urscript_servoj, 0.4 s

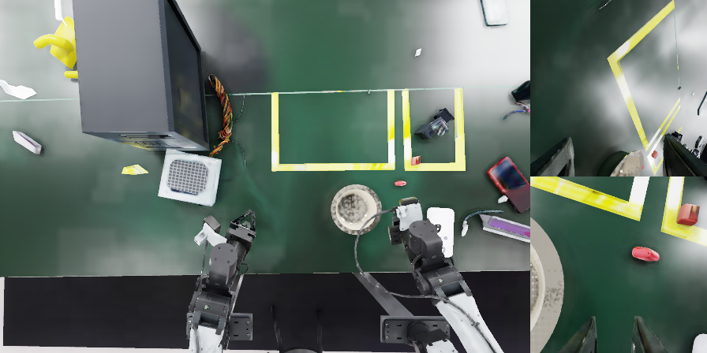R joints 17 90 54 -20 12 -4, 381 -228 100, 58 -4 -81, 24 -95 22, 24. L joints -12 75 50 -19 8 -83, 361 208 171, 67 -28 -68, 63 -26 73, 55. Camera 463 143 962, 2 2 -100, 0 -100 -2
servoj([0.3003, 1.5792, 0.9487, -0.3533, 0.2175, -0.0764]) # right
rq_move(193) # right
servoj([-0.2139, 1.3168, 0.8803, -0.3268, 0.1384, -1.4457]) # left
rq_move(112) # left

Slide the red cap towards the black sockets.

servoj([0.2253, 1.8307, 1.1384, -0.4199, 0.2159, 0.5691]) # right
rq_move(214) # right
rq_move(109) # left
